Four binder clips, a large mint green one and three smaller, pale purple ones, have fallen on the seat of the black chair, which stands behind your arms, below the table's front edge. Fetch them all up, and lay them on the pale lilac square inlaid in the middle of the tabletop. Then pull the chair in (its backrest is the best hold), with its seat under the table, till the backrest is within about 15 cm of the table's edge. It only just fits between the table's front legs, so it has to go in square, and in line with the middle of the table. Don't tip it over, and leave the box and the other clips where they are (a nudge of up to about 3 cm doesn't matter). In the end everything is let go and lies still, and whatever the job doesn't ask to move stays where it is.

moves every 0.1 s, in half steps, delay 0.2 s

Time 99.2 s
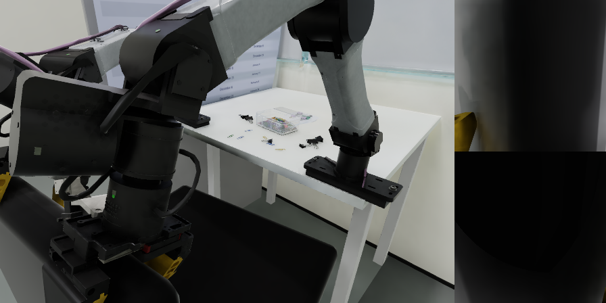C526 R471569295477594475555534576072 L426566328494574433456438435084

R507488589512538484490 L494424527490514496490
R507488592512538484490 L494426530491514495490
R505488593512538484490 L495428531491514495490
R507488595512540484490 L494430533494514494490
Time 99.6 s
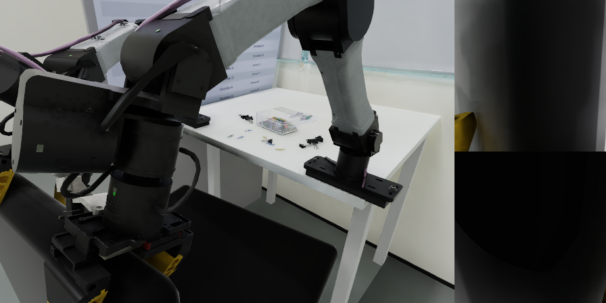C526 R471569296477594475556534576072 L426566330494573432456437436084

R505488596512540484490 L494432536494516494490
R507490597512540484490 L495432537494516494490
R505490599514540486490 L495434540496516493490
R504490600515540484490 L493434540497516494490
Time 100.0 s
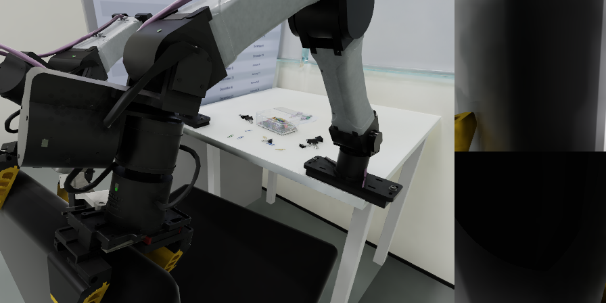C526 R471568298477594475556534575072 L426566332493572431455436437084

R504490600515540484490 L494436541497516494490
R504490603515542484490 L494436544497516494490
R505490605515542484490 L495438545498516493490
R505492605515542484490 L495440545498516493490
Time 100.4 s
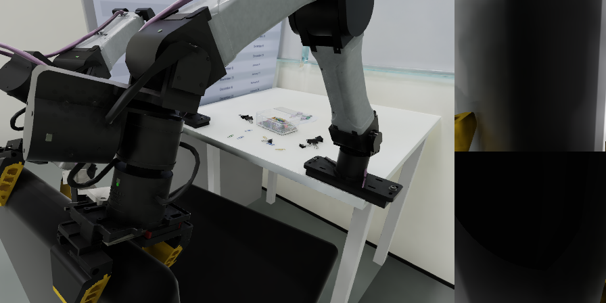C526 R470568299476594474557535575072 L426566334493572431455435438084

R508492604515542484490 L495440545498516493490
R507492606515542484490 L497442547498516493490
R507492606517542483490 L497442547500516494490
R507492606517542483490 L496444548501516493490
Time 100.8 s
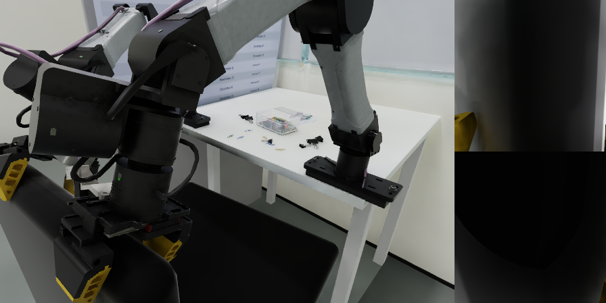C526 R470568302476594474557535574073 L426566337492571430454435439084

R507494606517542483490 L497446550501516493490
R507494609517542483490 L498446551501516493490
R508494610517542483490 L497448552501516493490
R510494612517542483490 L500448552501514493490
